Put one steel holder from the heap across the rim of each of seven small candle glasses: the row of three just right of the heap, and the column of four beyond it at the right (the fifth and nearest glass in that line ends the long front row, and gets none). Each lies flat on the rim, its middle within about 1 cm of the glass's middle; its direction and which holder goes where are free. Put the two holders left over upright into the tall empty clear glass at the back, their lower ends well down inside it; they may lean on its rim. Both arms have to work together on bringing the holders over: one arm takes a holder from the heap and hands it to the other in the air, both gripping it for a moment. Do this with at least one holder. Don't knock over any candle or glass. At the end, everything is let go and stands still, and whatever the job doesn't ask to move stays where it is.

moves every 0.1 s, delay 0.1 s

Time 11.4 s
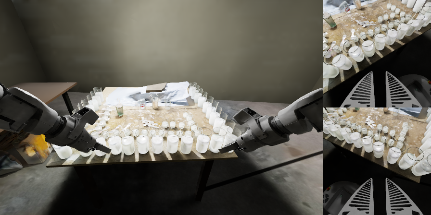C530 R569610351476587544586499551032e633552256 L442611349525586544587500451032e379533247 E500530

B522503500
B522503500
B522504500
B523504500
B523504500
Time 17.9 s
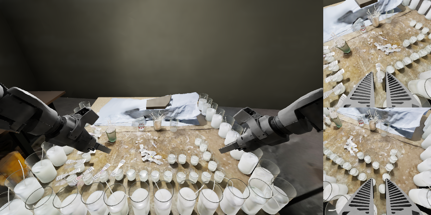C530 R571615351476587544586499550032e634557255 L444616349525586544587500450032e381537248 E500530

B522504500
B522503500
B523503500
B523503500
B523503500
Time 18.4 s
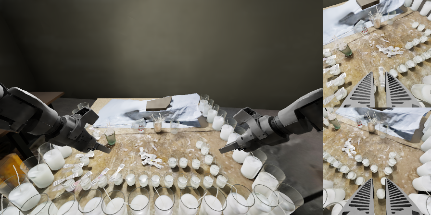C530 R568614354475587543586499551032e632556259 L441615351525586544587500451032e379536249 E500530

B522504500
B522504500
B522504500
B522504500
B522503500
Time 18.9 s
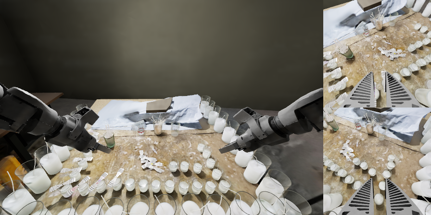C530 R569613355476587544586499550032e632555258 L442614353525586544587500450032e379535251 E500530

B522503500
B522503500
B522503500
B523504500
B523504500
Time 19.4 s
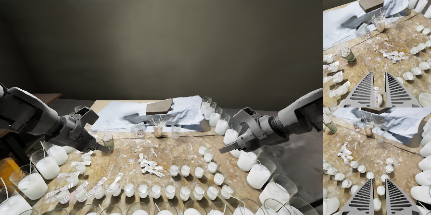C530 R568612353476587543586499551032e632553257 L441612350525586544587500451032e379534248 E500530

B523504500
B522504500
B522504500
B522503500
B517503500
